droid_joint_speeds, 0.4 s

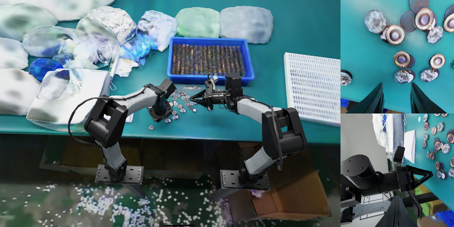R joints 15 92 48 9 -66 58, 312 -39 168, 8 97 -23, -4 -23 -97, 0. L joints -32 99 64 -47 3 -65, 274 96 45, 9 -12 -99, 53 -83 15, 35. Camera -176 34 906, 48 3 -88, 5 -100 -1

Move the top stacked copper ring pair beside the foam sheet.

[0.00, 0.00, 0.00, 0.00, 0.00, 0.00, 1.00, 0.00, 0.00, 0.01, -0.01, 0.00, 0.02, 0.64]
